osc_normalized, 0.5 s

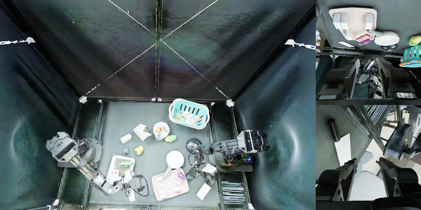R -157 -333 112, -73 -35 -58, -36 -52 77, 35. L -175 57 176, 21 -76 -62, 96 27 -1, 30. Camera -206 -1 1244, 44 -1 -90, 2 -100 2

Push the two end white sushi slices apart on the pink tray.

done
